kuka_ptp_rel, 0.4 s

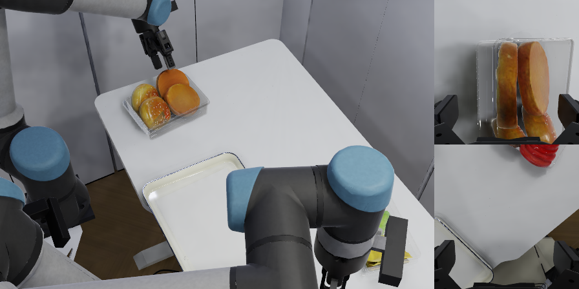R joints -205 -117 107 -82 -90 18, 333 -300 339, 3 -1 -100, -68 -73 -1, 85. L joints -149 -77 114 -111 -123 27, 384 527 90, 8 -59 -80, 13 -79 60, 85. Camera 1 -580 1157, 28 57 -77, 90 -44 0

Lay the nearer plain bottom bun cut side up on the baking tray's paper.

L: PTP_REL {A1 -0.01, A2 -0.03, A3 0.16, A4 -0.26, A5 -0.04, A6 -0.19}
L: GRIP(43.8)
